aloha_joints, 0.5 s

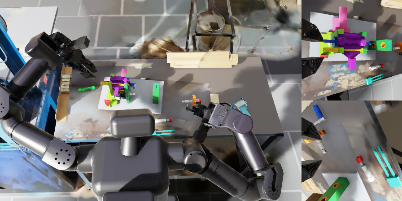R joints 42 -54 -58 -145 25 -41 69, 310 -283 136, 57 25 -78, 25 85 46, 39. L joints -110 61 -85 -100 36 38 -87, 457 200 258, -6 -50 -86, -99 11 0, 31. Camera -323 -65 1276, 52 -1 -85, -2 -100 0
[-1.916, 1.061, -1.480, -1.751, 0.637, 0.669, -1.521, 0.30, 0.733, -0.937, -1.010, -2.536, 0.428, -0.719, 1.201, 0.38]

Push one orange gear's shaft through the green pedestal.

[-1.923, 1.061, -1.487, -1.751, 0.642, 0.665, -1.519, 0.31, 0.780, -0.973, -1.118, -2.460, 0.436, -0.855, 1.364, 0.38]
